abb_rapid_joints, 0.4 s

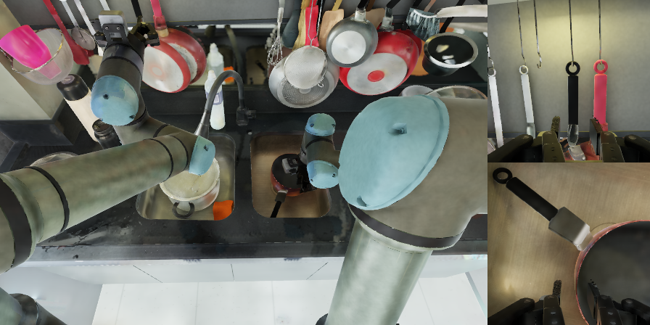R joints 85 -60 118 -145 -91 74, 510 -217 100, -6 -1 -100, 98 21 -6, 32. L joints 63 -74 112 -216 -55 182, 709 268 590, 99 14 -4, 13 -99 -6, 36. Camera 73 3 922, 55 -1 -83, -2 -100 0
T_ROB_R: MoveAbsJ [85.2,-59.8,118.0,-144.9,-91.2,73.8], vmax, fine, tool0;
T_ROB_R: g_MoveTo 31.7;
T_ROB_L: MoveAbsJ [63.0,-73.9,112.1,-215.6,-55.1,182.4], vmax, fine, tool0;
T_ROB_L: g_MoveTo 36.3;

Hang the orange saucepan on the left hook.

T_ROB_R: MoveAbsJ [85.2,-57.6,118.2,-147.3,-91.2,73.8], vmax, fine, tool0;
T_ROB_R: g_MoveTo 32.0;
T_ROB_L: g_MoveTo 35.9;
